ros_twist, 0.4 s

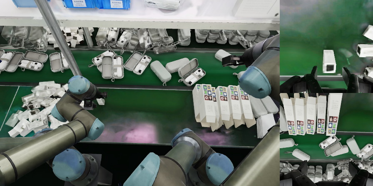R 372 -361 419, 48 -1 -88, -1 100 -1, 88. L 376 265 108, 35 0 -94, 1 100 0, 57. Camera -92 14 964, 50 1 -86, 3 -100 0

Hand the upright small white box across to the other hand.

right_twist: {linear: {x: 0.000, y: 0.000, z: 0.000}, angular: {x: 0.00, y: 0.00, z: 0.00}}
right_gripper: {position: 0.088}
left_twist: {linear: {x: 0.017, y: 0.001, z: -0.047}, angular: {x: 0.00, y: 0.01, z: 0.00}}
left_gripper: {position: 0.058}
